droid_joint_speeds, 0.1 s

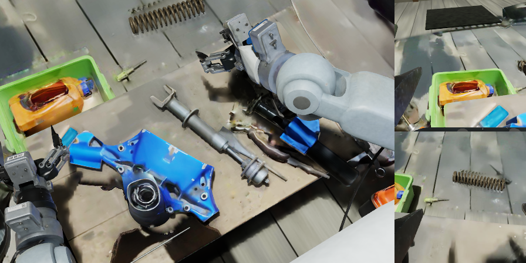R joints -52 37 0 119 71 -34 41, 540 -232 147, 79 8 -60, 12 -99 3, 101. L joints 78 -77 -31 -115 -10 24 6, 539 201 152, 95 -17 -27, -18 -98 -1, 101. Camera 118 54 967, 30 -17 -94, -50 -87 0

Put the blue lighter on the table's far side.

[-0.45, -0.43, 0.16, 0.31, 0.04, 0.31, -0.13, 0.35, -0.10, 0.31, -0.06, -0.03, -0.08, 0.31, 0.31, 0.39]
